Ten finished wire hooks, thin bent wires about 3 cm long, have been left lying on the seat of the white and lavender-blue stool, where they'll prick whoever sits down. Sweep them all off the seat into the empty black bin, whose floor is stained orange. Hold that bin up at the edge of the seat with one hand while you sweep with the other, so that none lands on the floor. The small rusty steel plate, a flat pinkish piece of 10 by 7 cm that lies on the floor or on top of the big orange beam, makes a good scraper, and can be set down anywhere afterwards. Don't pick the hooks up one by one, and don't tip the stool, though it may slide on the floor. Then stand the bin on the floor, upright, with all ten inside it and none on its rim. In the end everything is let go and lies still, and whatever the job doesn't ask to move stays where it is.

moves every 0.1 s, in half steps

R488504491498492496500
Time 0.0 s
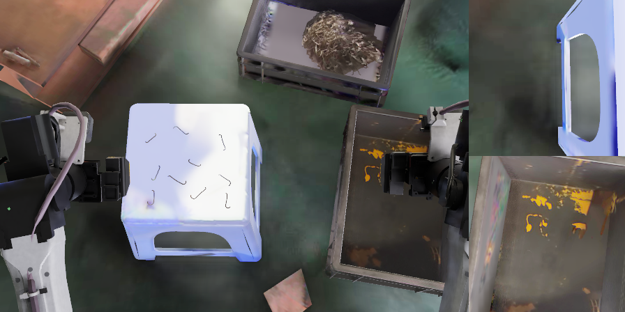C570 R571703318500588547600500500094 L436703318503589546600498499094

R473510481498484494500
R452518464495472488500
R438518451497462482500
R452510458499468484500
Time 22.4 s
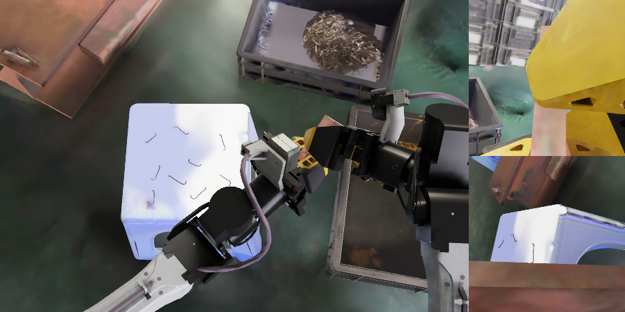C570 R529687325426542552559578522094 L529689323574496567563471428014

R517500485 L489426486515500483490
R535490472 L489426486515500483490
R556482461502504492500 L489426486515500483490
R562466457511502485500 L489426486515500483490
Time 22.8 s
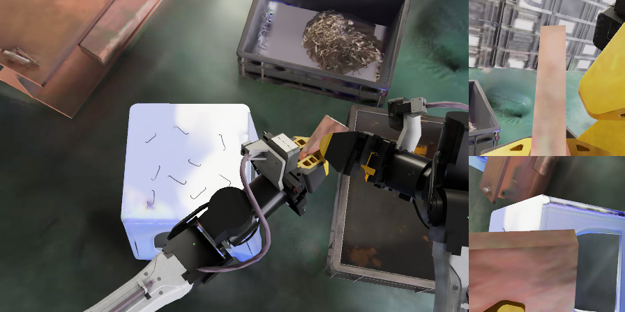C570 R537687320429547552561578512094 L529687323575494566562471427014

R558470463515502481500 L487434489513500485490
R559488469517502473463 L476454497508494494490
R565508473514506467463 L466474506502490500490
R557516479511506469483 L466484510500488504490
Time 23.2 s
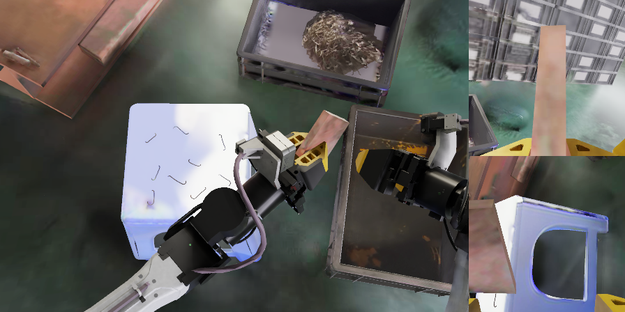C570 R548687315437553558569571510057 L527682322574491567562471427014

R559524481508508466500 L451490520498480508490
R563532477504508464500 L437490527497474514490
R565538475502510464500 L431486529497472514490
R567548475498508464500 L427480527499472514490
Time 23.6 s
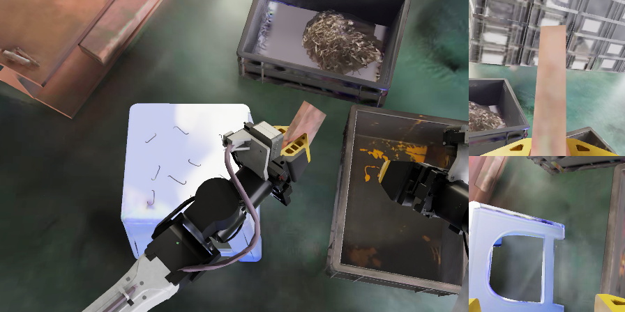C570 R558690313451560563580559506057 L520684327566502575572473437014

R567560475494508464500 L425478522501474514490
R571568475490508464500 L425484518499474516490
R549552480491504474500 L445484513502480510490
R547552478491502474500 L444486509501480512490
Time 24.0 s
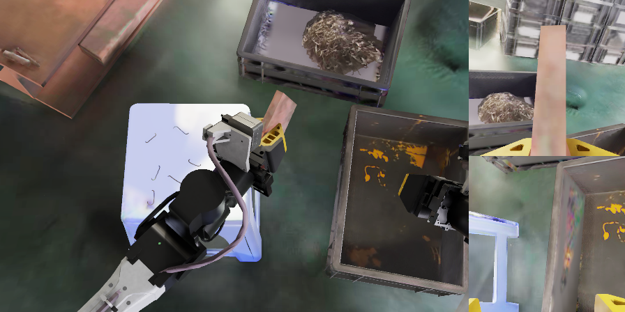C570 R568698310465568564588547499057 L511684330557509582581477446014

R551558476491504474500 L438492507499480514490
R563568473489506472500 L424494508497476518490
R547552480491502478500 L438486507501480512490
R545554480489502478500 L438484503501480512490
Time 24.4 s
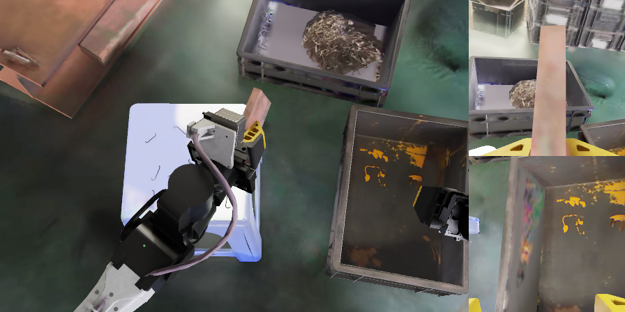C570 R577706307476574563593536494057 L502685331548517586587481455014

R549560480489502476500 L434488499499480516490
R559572475485504475500 L424496498495476518490
R541556478487502481500 L440492499499480514490
R541556480487502481500 L438490495499480514490
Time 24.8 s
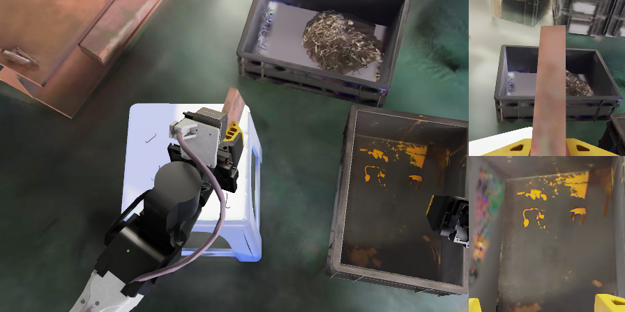C570 R586714306487579560596525489057 L493686331538525589592487464014

R547562482487502479500 L431494489497480516490
R557574479483504479500 L419498488493476520490
R539560480485502485500 L436494491499482516490
R539560488485502483500 L435494489499482516490
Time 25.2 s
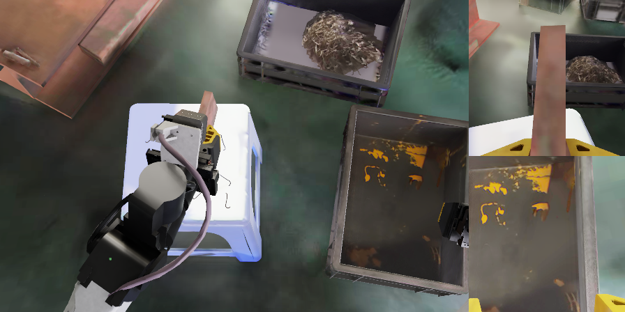C570 R594722305498581558598513486057 L483686329528532591596493473014

R546568498485502481500 L431500481495480518490
R554578499483504479500 L421506478491476522490
R538568492483504487500 L437498485495480516490
R515546487486502495500 L433498479495480518490
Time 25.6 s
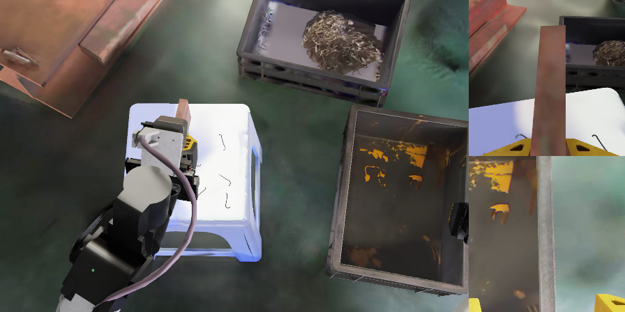C570 R602730306508583555599502484057 L474687326517539591598500482014

R503528488490500498500 L427504471491480520490
R500520490492500500500 L420508468489478523490
R498520490492500502500 L439500479495482516490
R498520492492500502500 L449500480497484514490
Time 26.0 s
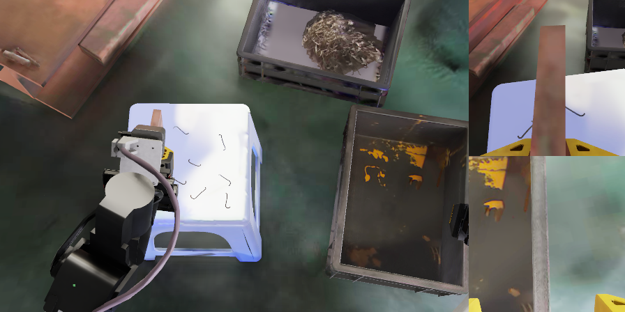C570 R603730306509583554599500484057 L465687322507544590599506490014

R496520492494500502500 L455506480493486516490
R496520492494500504500 L453512478491486516490
R496520492494498504500 L457508482495486514490
R496518492494498504500 L461506486497488512490
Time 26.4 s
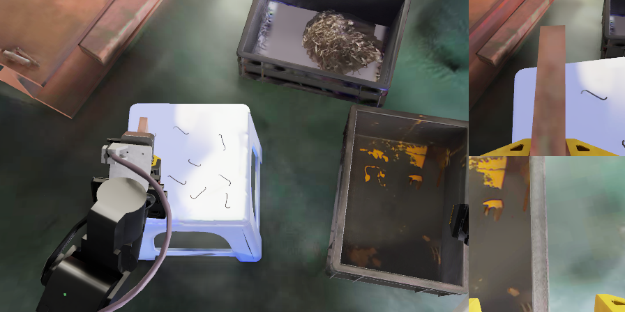C570 R603731306509584554599500484057 L460688319501547588599510494014

R496518492494500504500 L465506486495490512490
R494518492494500504500 L467508488495490512490
R494518492494500504500 L471510489495490512490
R494518492494500504500 L471510489495490512490
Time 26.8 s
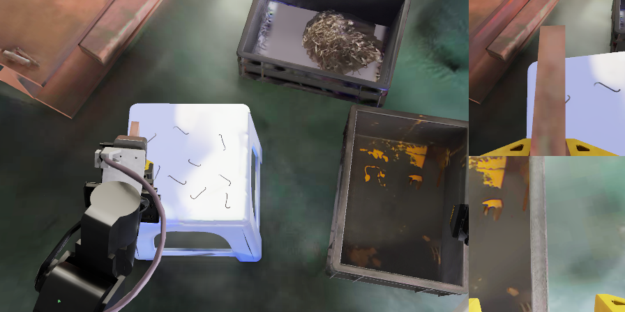C570 R603731306509584554599500484057 L457688317497549587599513496014

R496518492494500504500 L471510489495490512490
R494518492494500504500 L476508493494492510490
R496516494494500504500 L480508495496494508490
R496514494494500502500 L482508497496494508490
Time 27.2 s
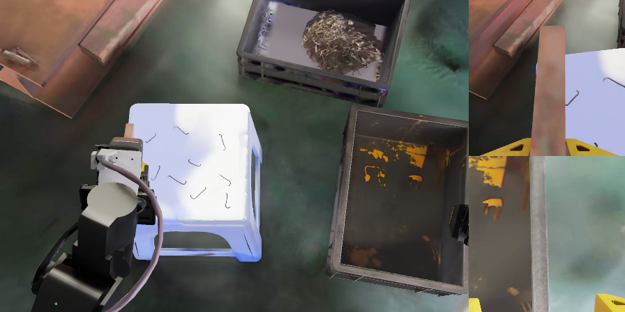C570 R603731305509584554599500484057 L455688316495549587599514498014

R496514494 L486510497496496508490
R496514494 L488510499496496508490
R496514494 L488510499496496508490
R496514494 L488512499496496506490
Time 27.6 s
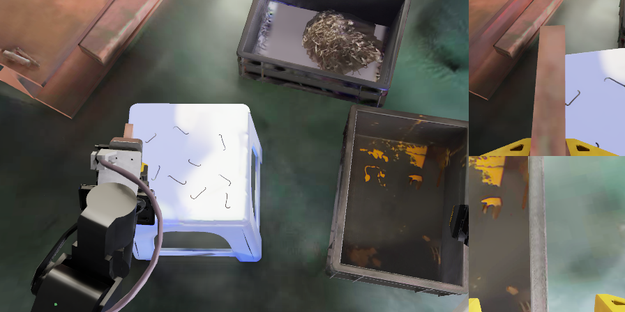C570 R603731305509584553599500483057 L455688316495549587599514497014

R496514494 L488510499496494506490
R496510496 L488510497496494506490
R496506498 L488512499496496506490
R498504498 L488510499496496506490
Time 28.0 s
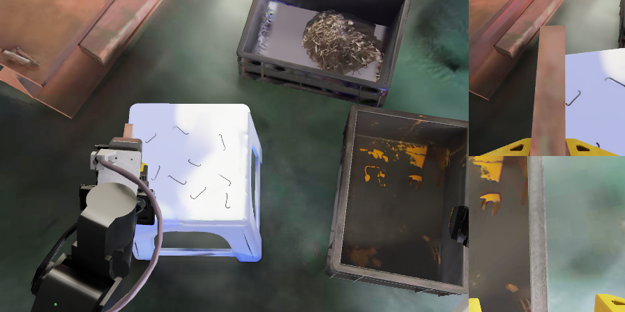C570 R603732305509585552599500483057 L455688316495549587599514498014

R498504498 L488512497496496506490
R498504498 L490512498496496506490
R498504498 L490512498496496506490
R498504498 L490512498496496506490
R498504498 L490512498496496506490
L490512498496496506490
L490512498496496506490
L490512498496496506490
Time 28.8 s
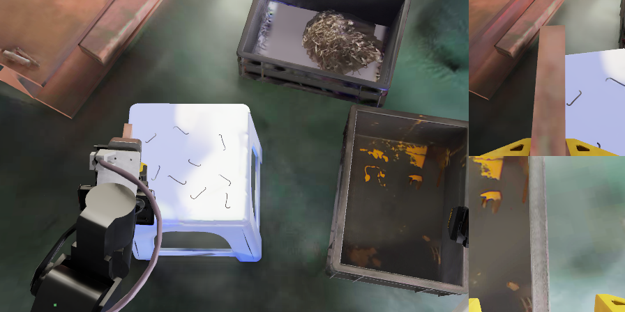C570 R603733305509585552599500483057 L455688316495549587599515498014

L490512498496496506490
L492512498496496506490
L494512498496498504490
L496510500
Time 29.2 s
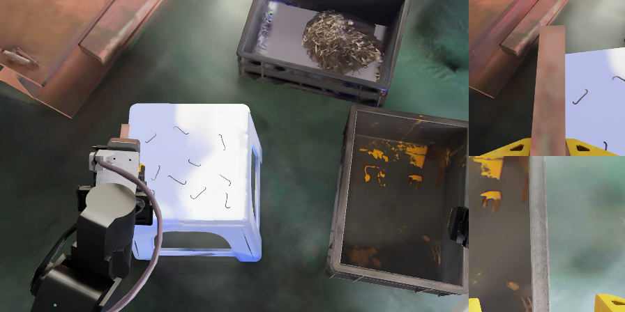C570 R603733305509585552599500483057 L454688316493549587599516499014

L498510500
L500510500
L500510500
L500510500
R503524516 L500510500
R503550532 L502510500
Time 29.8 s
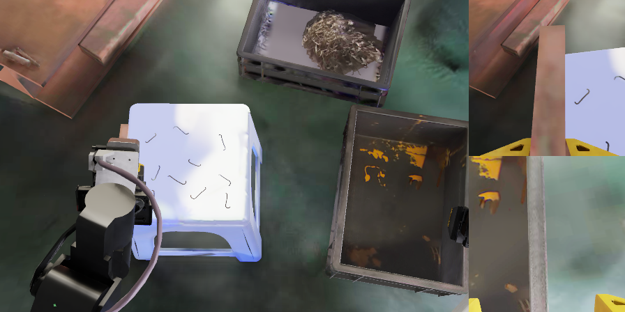C570 R604735306509585552599499484057 L453688316492549587599517500014

R501546528 L502510500
R497548526 L502510500
R504546534 L502510500
R504554538 L502510500
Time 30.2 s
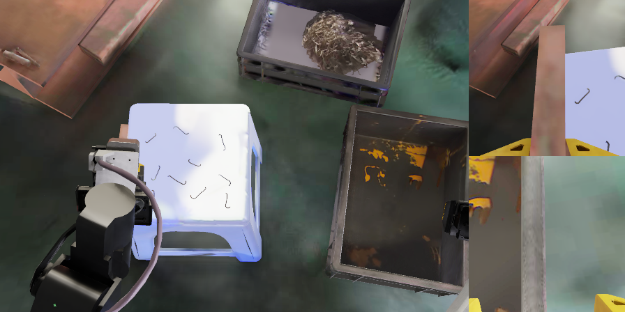C570 R604744311509585552599499485057 L453688316492549587599517499014

R500556534498506504500 L502510500
R499546530500506504500 L502510500
R499540528500506504500 L502510500
R499524518500504502460 L502510500
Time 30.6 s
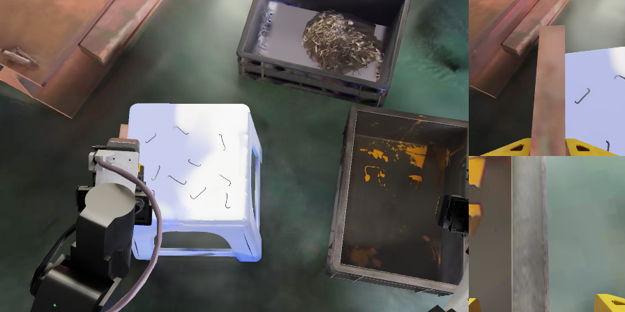C570 R605753315508586551599500484046 L453688316492549587599517499014

R499510512500504502460 L502510500
R498498508502502500465 L500508500
R500496510502502500482
R500496510502502498488
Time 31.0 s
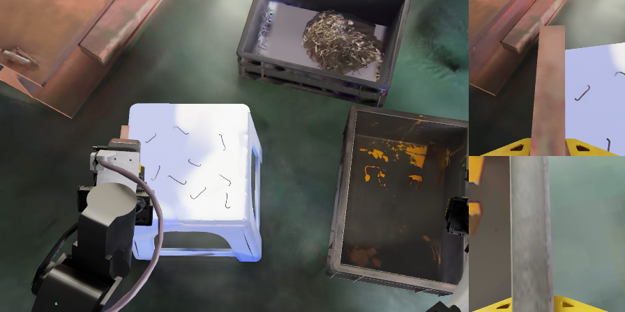C570 R604754315508586551599501483013 L453689316492550586598517499014

R500496510502502498488
R500496510502502498488
R501476512504502498490
R499454516508500500490
R487418523510500498490
R478382533514496493490
R452362546519492487490
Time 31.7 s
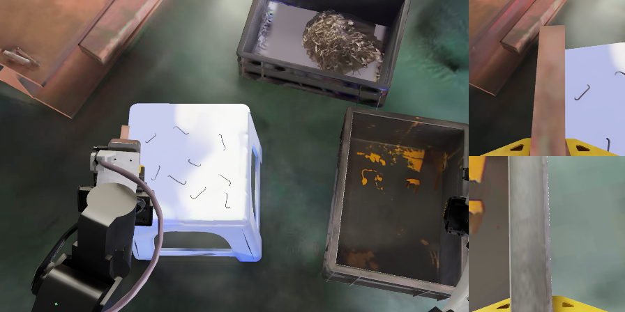C570 R601750314507589544599501484013 L453689316492550586599517499014

R435352557525490485490
R450374554528494491490
R442380553528496495490
R430382549524498493490
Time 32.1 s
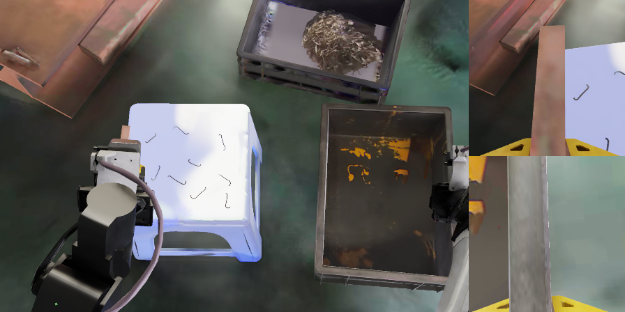C570 R592739317509589544599493493013 L454689316492550586599517499014

R406370550522494491490
R432382545528498495490
R438380547530502495490
R430378543526504495490
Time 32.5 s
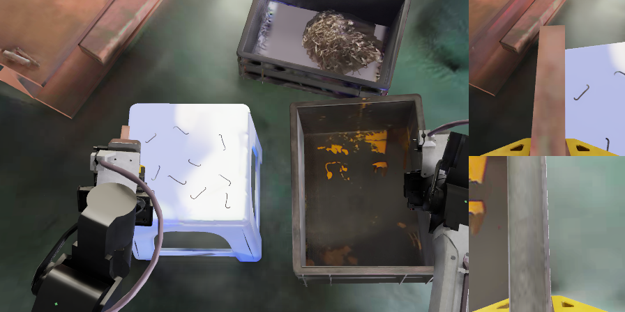C570 R580731321512590543599486501013 L454689316492550586599517499014

R408370546522498493490
R432392543526502501490
R468420536526508505490
R495440524522514507490
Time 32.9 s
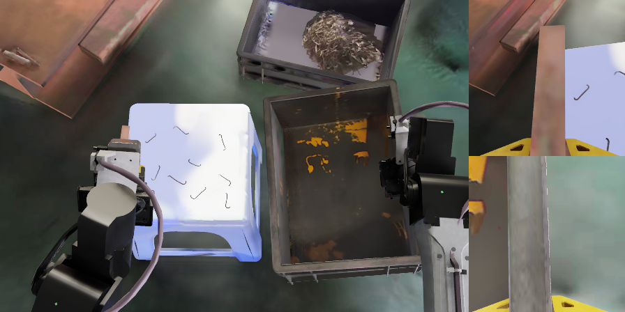C570 R570723324514589544598482505013 L453689316492550586599517499014

R495444522522510505490
R491442522522506507490
R487440523524504509490
R485440525525504511490
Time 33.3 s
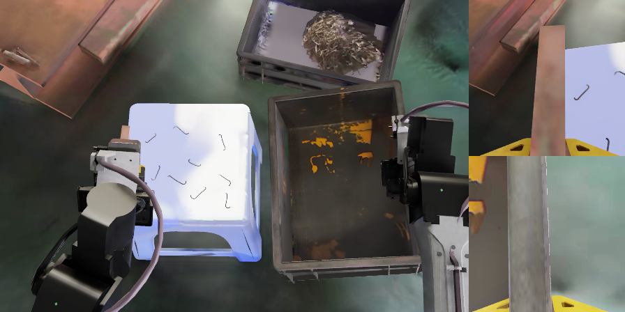C570 R571723323516589543598481503013 L453689316492550586599517499014

R485440523525504511490
R469440523525504511490 L502508502499498514490
R453440524525504511490 L504516506499498528490
R445440525525504511490 L502522508498498538490
R449440522525506511490 L496520510500496540490
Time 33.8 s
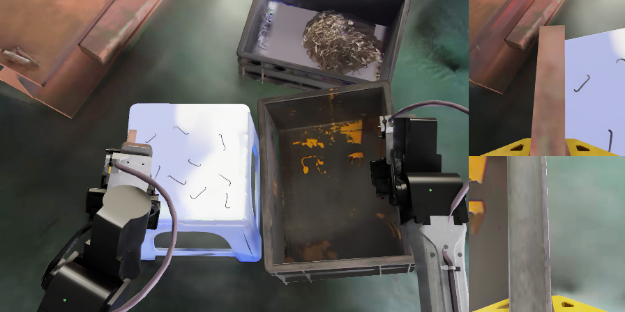C570 R566723324516589543598480505013 L455692315488550586596528497014

R457440524525508511490 L495512512502494536490
R471440523525510511490 L492506510501494528490
R475440523525508511490 L492502508501494518490
R471440523525508511490 L494498508503494512490
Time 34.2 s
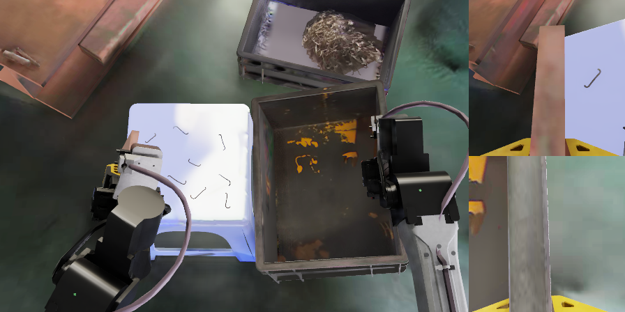C570 R564723324517589543598479503013 L454694316482549585593538499014

R467440524525506511490 L498498508502496508490
R463442524523504513490 L500498508502498506490
R459446524523504515490 L502500506500498506490
R459448524523502515490 L502500506500498506490
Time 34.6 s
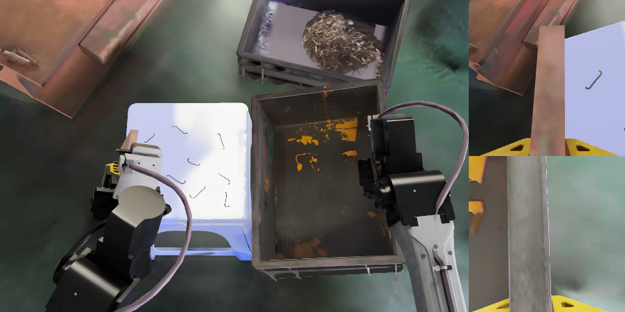C570 R563722324520588544597477501013 L454694316481548586592539499014

R461450524521502517490 L502498506
R465450524521500517490 L502500506
R467450524521500517490 L502500506
R467452524521500517490 L500500506
R467452524521500517490 L500500506
R467452524521500517490 L500500506
R467452524521500517490 L502500506
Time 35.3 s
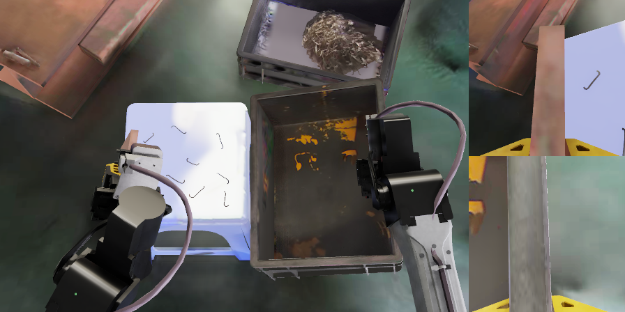C570 R562721324520587544597477501013 L454694316481548586592539499014

R467450524521500517490 L500500506
R469454519519500519490 L502500506
R475462515517502517490 L500498504
R479468513515502517490 L500498504
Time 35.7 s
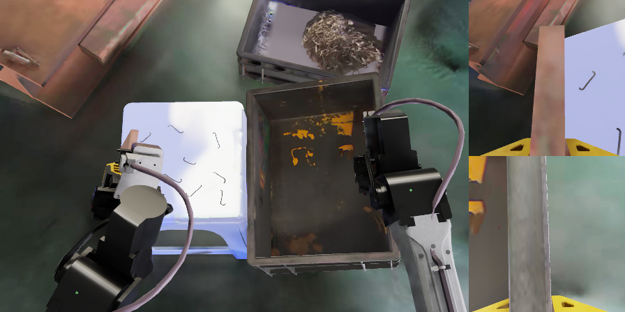C570 R561720325519587546597478501013 L454694316480548586592539499014

R481468513515502515490 L502498504
R481470513515502515490 L502498504
R481470513515502515490 L502498504
R481470513515502515490 L500498506
R481470513515502515490 L500498504
R480470511515502515490 L500498504
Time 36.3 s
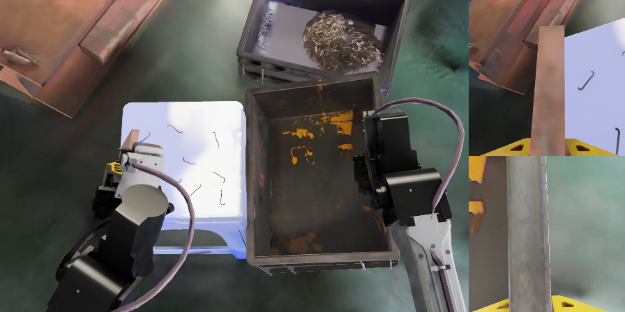C570 R560719325518586547598478501013 L454694316480548585592540499014

R482470509513502515490 L500496504
R486476505511502512490 L500496504
R492480502508502508490 L500496504
R496482502506500506490 L500496502
